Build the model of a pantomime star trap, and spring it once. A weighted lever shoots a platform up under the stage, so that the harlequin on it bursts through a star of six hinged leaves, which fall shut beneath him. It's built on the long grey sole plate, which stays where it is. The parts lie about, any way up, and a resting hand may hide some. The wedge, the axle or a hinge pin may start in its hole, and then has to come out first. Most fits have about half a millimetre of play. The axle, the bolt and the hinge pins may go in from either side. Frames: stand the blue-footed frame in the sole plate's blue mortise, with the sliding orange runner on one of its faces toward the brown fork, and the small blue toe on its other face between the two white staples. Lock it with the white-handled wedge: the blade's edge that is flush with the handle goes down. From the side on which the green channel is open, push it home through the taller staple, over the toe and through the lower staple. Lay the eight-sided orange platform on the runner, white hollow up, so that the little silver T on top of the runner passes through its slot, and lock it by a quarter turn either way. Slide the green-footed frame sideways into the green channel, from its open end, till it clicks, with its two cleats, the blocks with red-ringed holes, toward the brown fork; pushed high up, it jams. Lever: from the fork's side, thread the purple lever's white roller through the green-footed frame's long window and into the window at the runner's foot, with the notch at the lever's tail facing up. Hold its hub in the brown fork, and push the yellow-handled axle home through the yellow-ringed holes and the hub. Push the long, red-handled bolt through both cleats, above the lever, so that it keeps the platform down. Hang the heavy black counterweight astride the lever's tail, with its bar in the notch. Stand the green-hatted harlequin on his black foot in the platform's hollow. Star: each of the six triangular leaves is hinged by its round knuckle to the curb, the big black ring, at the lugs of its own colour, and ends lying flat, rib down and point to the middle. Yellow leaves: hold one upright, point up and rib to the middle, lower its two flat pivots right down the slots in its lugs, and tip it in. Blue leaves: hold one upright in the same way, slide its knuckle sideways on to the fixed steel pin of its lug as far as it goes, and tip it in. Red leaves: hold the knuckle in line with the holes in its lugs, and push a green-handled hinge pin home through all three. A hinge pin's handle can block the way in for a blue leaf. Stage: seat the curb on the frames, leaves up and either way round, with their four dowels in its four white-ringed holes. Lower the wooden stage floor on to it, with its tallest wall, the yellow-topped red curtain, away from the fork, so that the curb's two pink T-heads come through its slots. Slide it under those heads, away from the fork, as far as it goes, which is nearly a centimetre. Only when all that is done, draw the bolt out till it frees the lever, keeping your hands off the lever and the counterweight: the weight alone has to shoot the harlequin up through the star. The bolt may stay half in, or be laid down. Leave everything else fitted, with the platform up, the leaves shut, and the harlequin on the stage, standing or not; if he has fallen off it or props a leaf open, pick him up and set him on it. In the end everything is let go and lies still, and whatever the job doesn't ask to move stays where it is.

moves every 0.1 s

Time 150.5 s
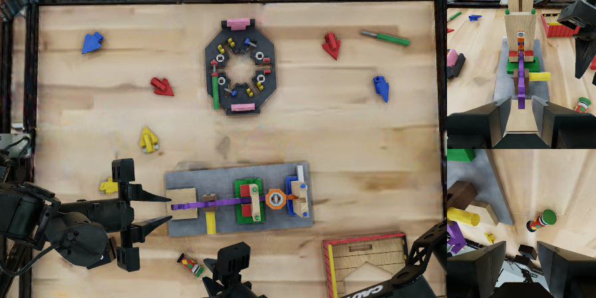C586 R483699205440572534488535407036 L470689235582557506507501400026

R499505492490516506500
R499505492489516506500
R499505492489516507500
R499506492490515507500
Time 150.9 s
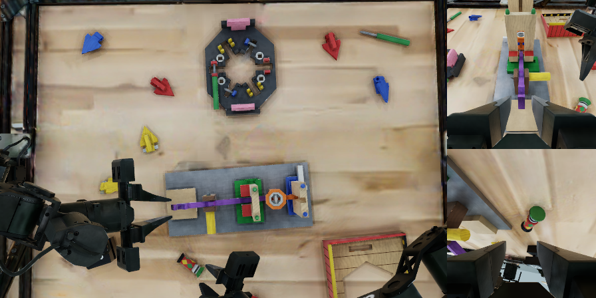C586 R483701202441572538465519408036 L470689235582557506507501400026

R499507492490515507500
R499504495494509504500
R498505498496507503500
R497506498496507504500
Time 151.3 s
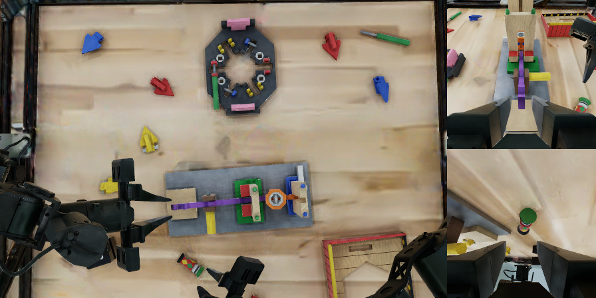C586 R482703201442571540452509413036 L470689235582557506507501400026

R497507498495509504500
R498506497495507503500
R498505499497504502500
R497504501
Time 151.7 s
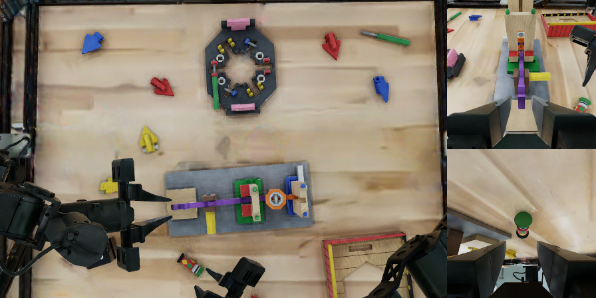C586 R481705200442571541444502417036 L470689235582557506507501400026

R497505501
R497504502
R497504502
R497504501499501500500
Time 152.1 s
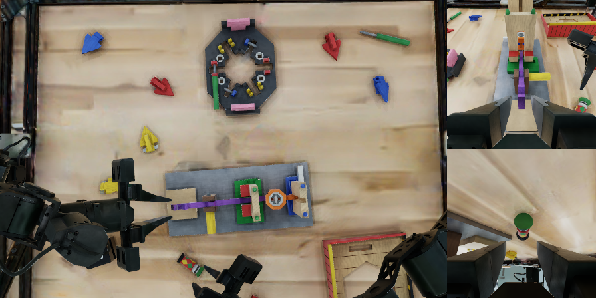C586 R480706201442570541444502417036 L470689235582557506507501400026

R497505501
R497504500
R498505502
R498505501500501501500
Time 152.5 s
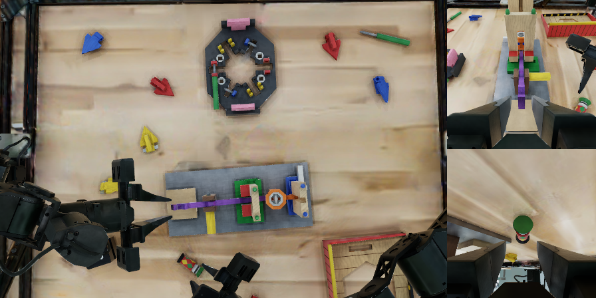C586 R479708202443571541443501418036 L470689235582557506507501400026

R497505501
R497505501
R498503501
hold
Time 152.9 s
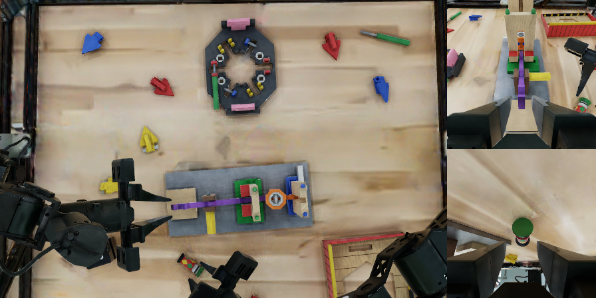C586 R478710202442570542442501419036 L470689235582557506507501400026

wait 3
R499501500
R498503501
R497504502
R498504502
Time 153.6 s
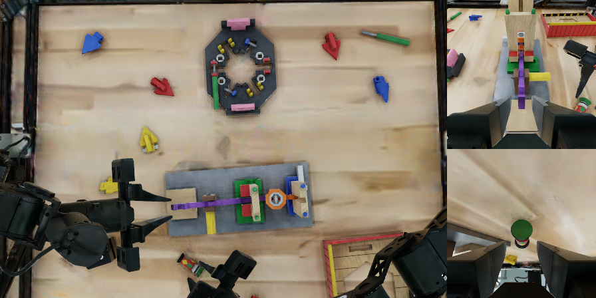C586 R478711202442570541442500419036 L470689235582557506507501400026

R498503502499500499500
R498504502
R497503502
R498503501
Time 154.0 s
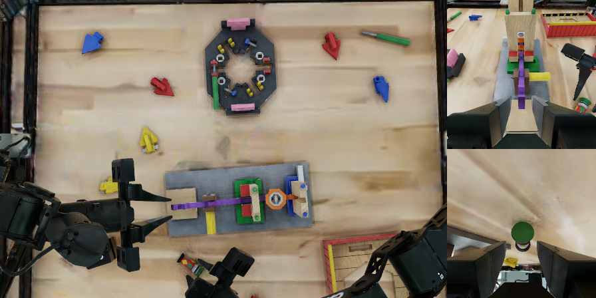C586 R477712203443571541442500419036 L470689235582557506507501400026

R497503501
R497503502
R497503503
R497503503
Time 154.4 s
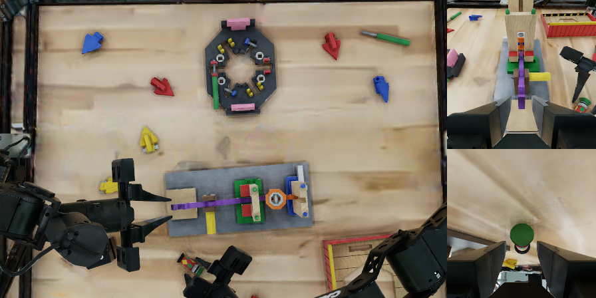C586 R476713204443571541442500419036 L470689235582557506507501400026

R497504501
R497503502
R497504502
R498503502
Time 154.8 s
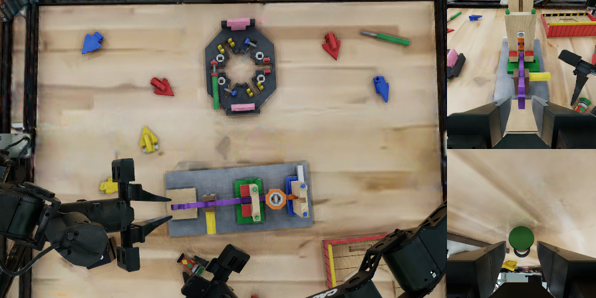C586 R475714205443571541442500419036 L470689235582557506507501400026

R499502501
hold
R500500500500500500464
R500501500500500500464
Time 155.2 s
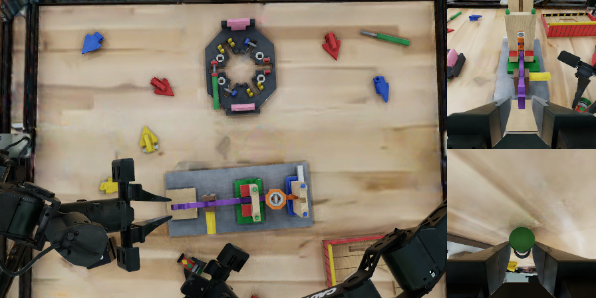C586 R474715205443571541442500419025 L470689235582557506507501400026

R500501500500500500476
R500500500500500500482
R500499500500500500482
R500500500500500500482
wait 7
R500492500
R500483500
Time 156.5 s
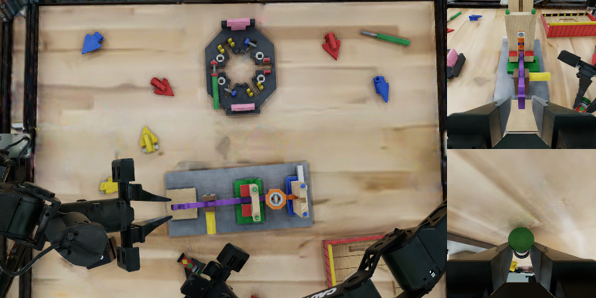C586 R474713205443571541442501419019 L470689235582557506507501400026

R501469503498500500490
R501460505497501501490
R505451511493501501490
R507446516490502501490
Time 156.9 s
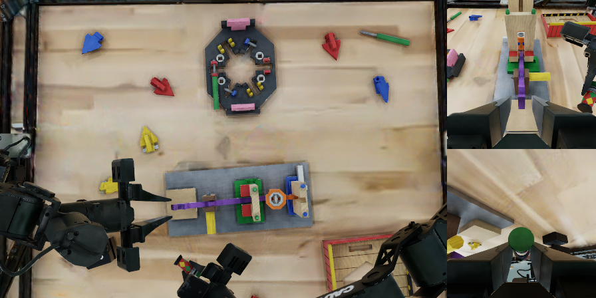C586 R475697207443574537441495419019 L470689235582557506507501400026

R512447522487502500490
R515451526486503499490
R520463528484503496490
R523473529483503493490
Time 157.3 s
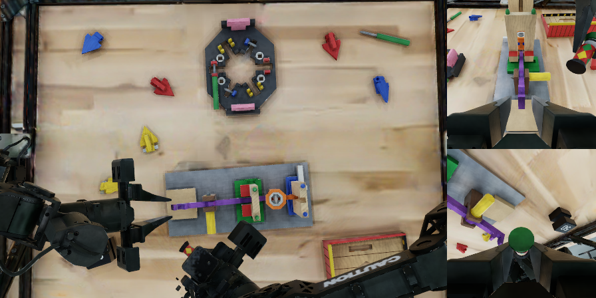C586 R480680216446580526438483424019 L470689235582557506507501400026

R519485521486502493490
R513491514490502495490
R510494509493501496490
R510495509493501496490
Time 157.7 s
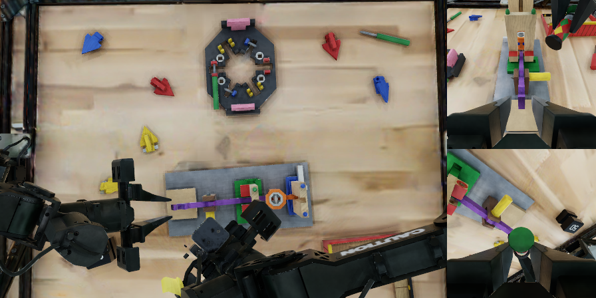C586 R487676223454588513434476429019 L470689235582557506507501400026

R510495509493501497490
R510495508493502496490
R511495508492502496490
R512494508492502496490
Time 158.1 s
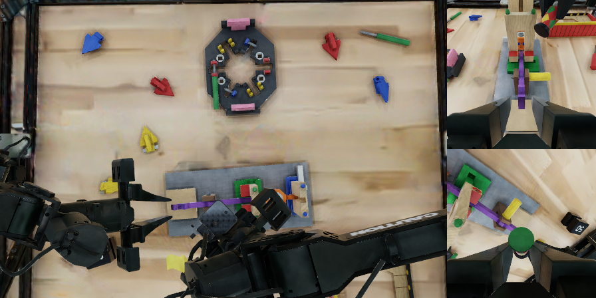C586 R491674226459591505430472434019 L470689235582557506507501400026

R512495508492502496490
R508497506494502497490
R509496505494502497490
R511496505492502496490
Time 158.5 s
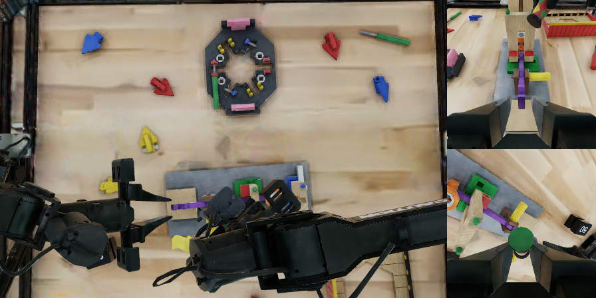C586 R495672229464593498427470439019 L470689235582557506507501400026

R513494507491502496490
R513495507491502495490
R508496504495502497490
R508495504494502497490
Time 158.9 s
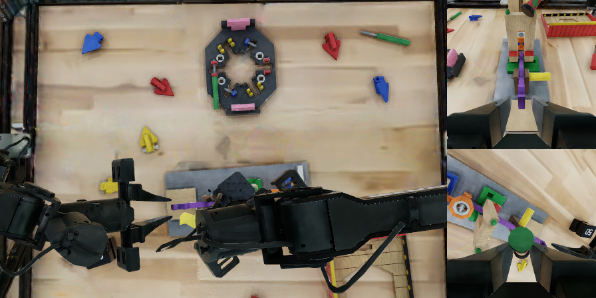C586 R500671231469594489423468444019 L470689235582557506507501400026

R511495504493502497490
R513495505491503496490
R512496505492503496490
R513495504491503495490
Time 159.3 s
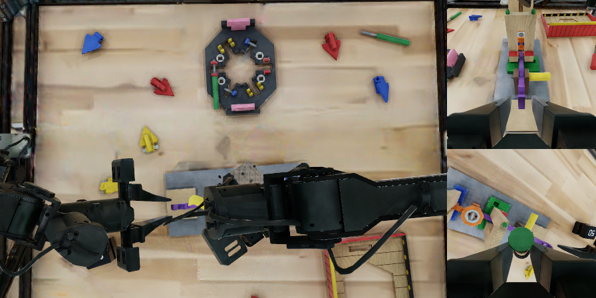C586 R504669232473594479420467451019 L470689235582557506507501400026

R513494504490503495490
R514495504489504495490
R510496503492503496490
R511496503492503495490
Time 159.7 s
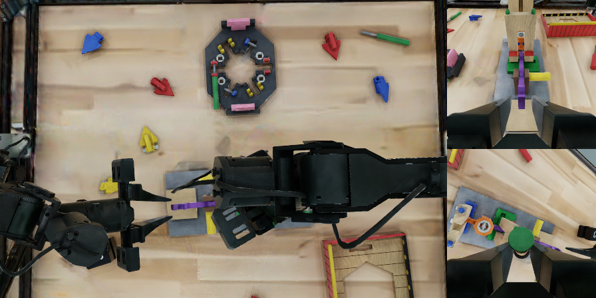C586 R509667234478593469415466459019 L470689235582557506507501400026

R513495503490504494490
R513496503489504494490
R512498503487505493490
R513499503486506491490
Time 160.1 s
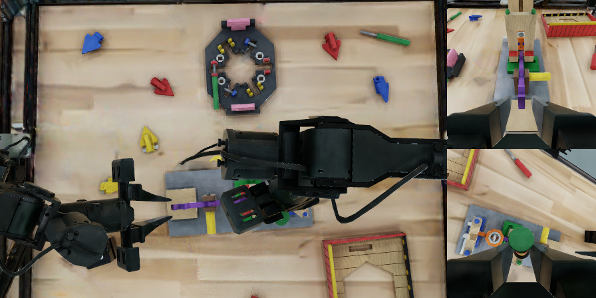C586 R514666235484588455410469470019 L470689235582557506507501400026

R512504503485507488490
R509508503486507487490
R504513502489505488490
R501514502492504490490
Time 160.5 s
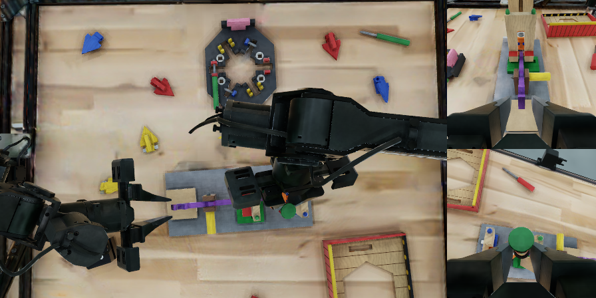C586 R517669236494581442403480483019 L470689235582557506507501400026

R500514501494503492490
R500513502495503493490
R500513502495503493490
R500512501496502494490
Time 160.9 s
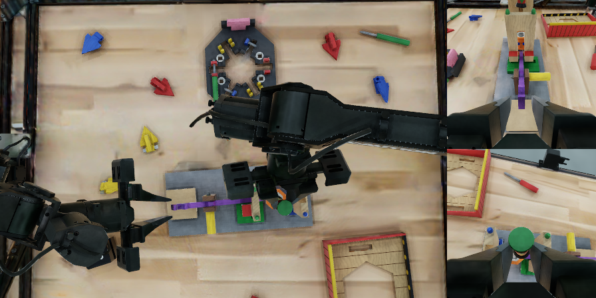C586 R517674236498577437402487487019 L470689235582557506507501400026

R500512501496502494490
R500510501497502495490
R500509501497502495490
R500508501497502496490
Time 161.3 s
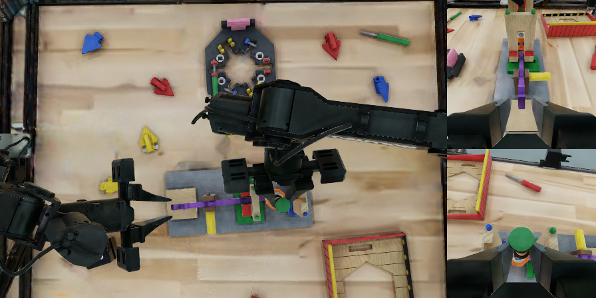C586 R518679236502574433401494490019 L470689235582557506507501400026

R500506501498502497490
R500506501
R500506500499500499490
R500506501
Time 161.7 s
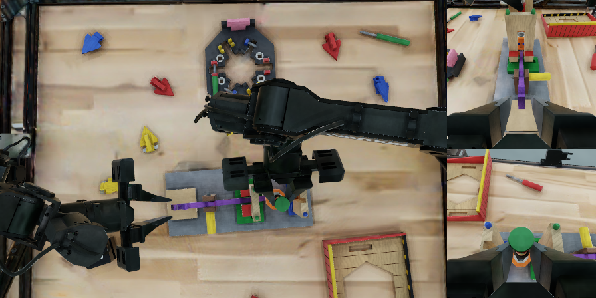C586 R518681237504573431400498492019 L470689235582557506507501400026

R500506500
R499505500500501499490
R499505500
R500505500
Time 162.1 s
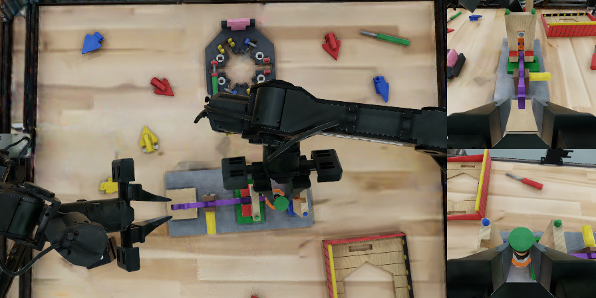C586 R518684237504572431400499493019 L470689235582557506507501400026

R500505501
R500504501499500500490
R500505501
R500505500
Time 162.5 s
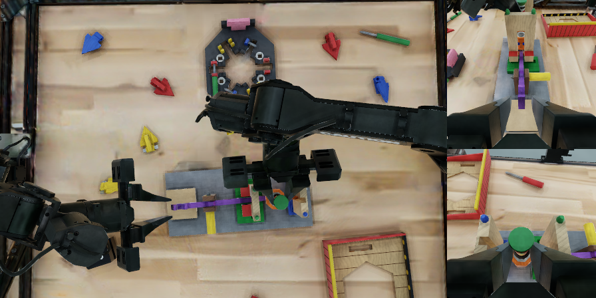C586 R518685237504572430400499493019 L470689235582557506507501400026

R499505500499501499490
R499505500
R500503500
hold
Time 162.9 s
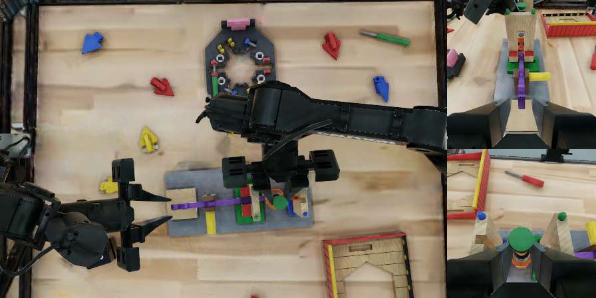C586 R518687237504571430400499493019 L470689235582557506507501400026

hold
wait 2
R500500501500500499490
R500500502
R499502502
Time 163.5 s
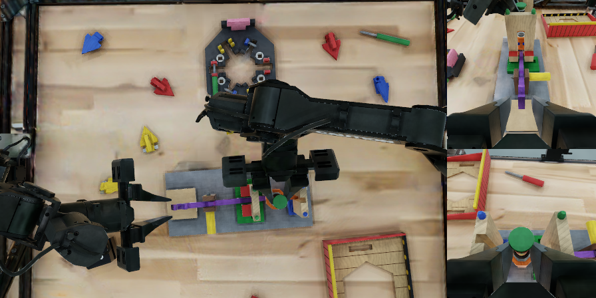C586 R518687237505571430400500494019 L470689235582557506507501400026

R500504501
R500505500
R500506500
R500505500
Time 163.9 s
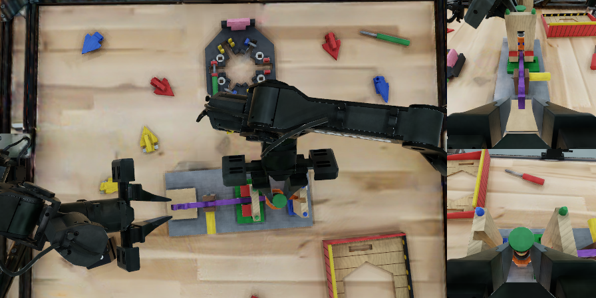C586 R518689237505571430400501494019 L470689235582557506507501400026

R501505500
R501503500
R500503500
R500503500
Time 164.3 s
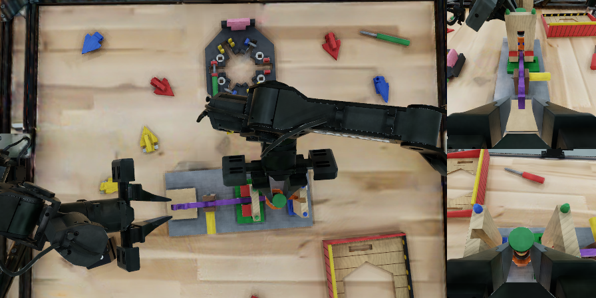C586 R518690237505571430400501494019 L470689235582557506507501400026

R500503500
R500503500
R500503500
R500504500
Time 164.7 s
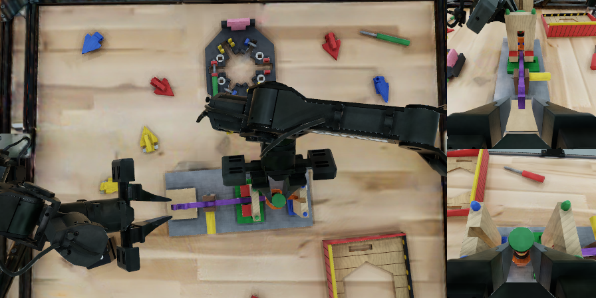C586 R518691237505571430400500494019 L470689235582557506507501400026

R501504500
R501502500
R500500500
hold
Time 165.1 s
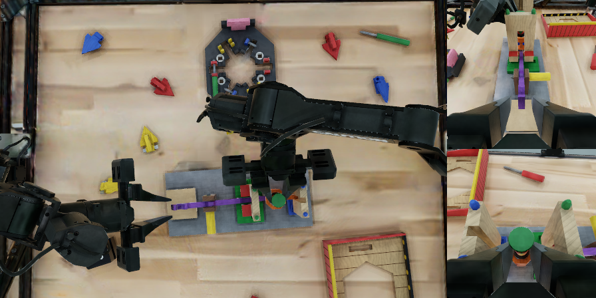C586 R518691237504571429400500494019 L470689235582557506507501400026

hold
hold
hold
R500501500500500500514
R501501500500500500508
